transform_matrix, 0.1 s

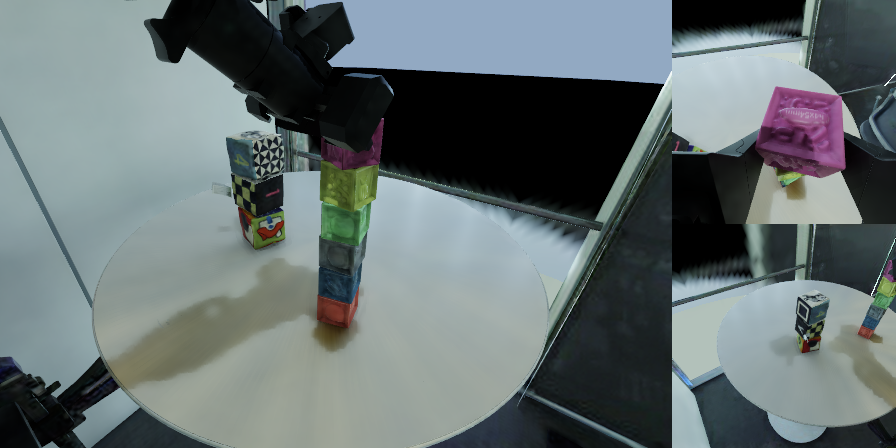R 546 -158 298, 77 -22 -60, -28 -96 1, 49. Camera 229 -350 388, 73 47 -49, 55 -83 3
matrix: 0.578 -0.277 0.768 0.546 -0.162 -0.961 -0.225 -0.158 0.800 0.005 -0.600 0.298; gripper: 0.049

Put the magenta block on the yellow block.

gripper: 0.038
